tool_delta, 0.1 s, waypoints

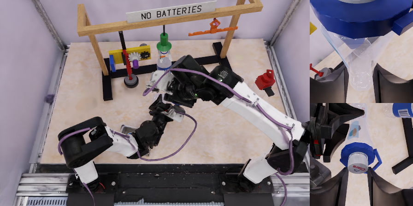R 66 678 404, -39 82 41, 23 -35 91, 29. L 11 781 455, 38 -10 92, 79 54 -27, 34. Camera 960, -3 87 49, 100 4 0

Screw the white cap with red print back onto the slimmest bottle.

R503502506502502500471 L502499500501501499466
